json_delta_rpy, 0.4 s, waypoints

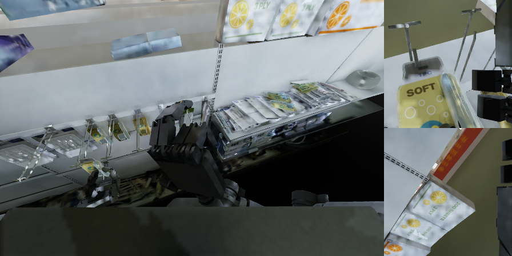R 273 14 403, 97 -25 -8, -1 27 -96, 76, tips -106 -34 153, -146 -115 151, -125 -136 151, -51 -80 42, -34 -101 42. L 274 439 73, 80 27 54, 11 -94 31, 36, tips -108 56 142, -114 94 140, -90 110 142, -47 84 40, -28 103 41. Base. Camera 36 -1 687, 64 0 -77, 0 -100 0

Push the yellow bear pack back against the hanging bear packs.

{"right": {"position": {"x": 0.0, "y": 0.1, "z": 0.0}, "rotation": {"roll": 0.0, "pitch": -0.1, "yaw": 0.0}, "grip": 0.46, "thumb": {"thumb_x": 0.1, "thumb_y": -0.2, "thumb_z": -0.1}, "index": {"index_x": -0.2, "index_y": -0.2, "index_z": 0.0}, "middle": {"middle_x": -0.3, "middle_y": -0.2, "middle_z": -0.5}, "ring": {"ring_x": -0.3, "ring_y": -0.2, "ring_z": -0.6}, "little": {"little_x": -0.2, "little_y": -0.1, "little_z": -0.3}}, "left": {"position": {"x": 2.9, "y": 0.5, "z": 0.6}, "rotation": {"roll": 0.8, "pitch": 0.1, "yaw": 1.0}, "grip": 0.18, "thumb": {"thumb_x": 0.0, "thumb_y": 1.0, "thumb_z": -0.8}, "index": {"index_x": 2.0, "index_y": -2.3, "index_z": -1.0}, "middle": {"middle_x": 3.1, "middle_y": -3.8, "middle_z": -1.6}, "ring": {"ring_x": -0.1, "ring_y": 0.1, "ring_z": -0.1}}, "base": {"forward": -0.1, "left": -0.1, "turn_left": 0.0}}
